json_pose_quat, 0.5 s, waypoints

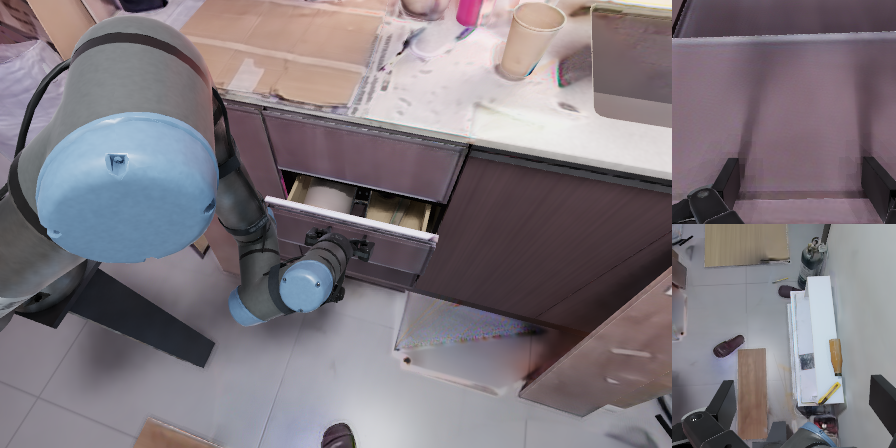R 264 -330 1011, 47 -1 -88, -1 -100 0, 88. L 478 579 139, 0 71 -71, -100 0 0, 80. Camera 610 197 898, -19 46 -87, 95 30 -5
{"right": {"position": [0.264, -0.330, 1.011], "rotation": [0.002, 0.971, -0.005, 0.240], "gripper": 0.088}, "left": {"position": [0.478, 0.579, 0.139], "rotation": [0.270, -0.652, 0.654, 0.272], "gripper": 0.080}}

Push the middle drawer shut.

{"left": {"position": [0.478, 0.614, 0.138], "rotation": [0.270, -0.651, 0.654, 0.273]}}
